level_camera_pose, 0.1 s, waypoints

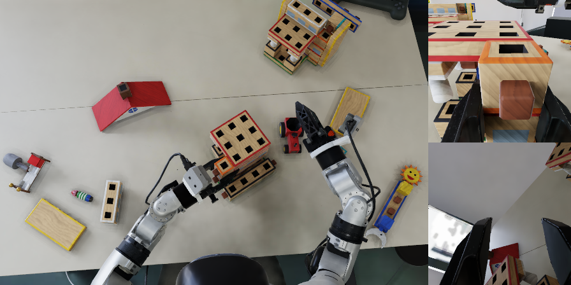R 183 776 331, -43 -2 90, 44 87 23, 45. L 36 861 230, 83 1 56, 56 1 -83, 31. Camera 950, 0 95 31, 100 0 0
R546694333457498590544587523045 L509715307583501556556501417031

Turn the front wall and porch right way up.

R546694333457498590544587523044 L510715306583501556556500417018
